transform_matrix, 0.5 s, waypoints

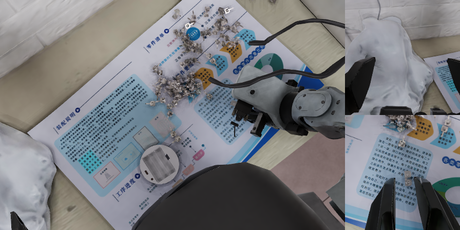R 166 -170 36, 50 27 -82, 46 -89 -1, 19. L 220 225 173, 93 -20 -32, -21 -98 0, 82. Camera 115 13 717, 15 -12 -98, -60 -80 0
right matrix: 0.734 0.457 0.502 0.166 0.370 -0.890 0.268 -0.170 0.569 -0.011 -0.822 0.036; gripper: 0.019
left matrix: 0.313 -0.208 0.927 0.220 -0.066 -0.978 -0.198 0.225 0.948 0.001 -0.320 0.173; gripper: 0.082

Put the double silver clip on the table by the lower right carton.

right matrix: 0.741 0.446 0.502 0.168 0.364 -0.895 0.257 -0.175 0.564 -0.008 -0.826 0.012; gripper: 0.018
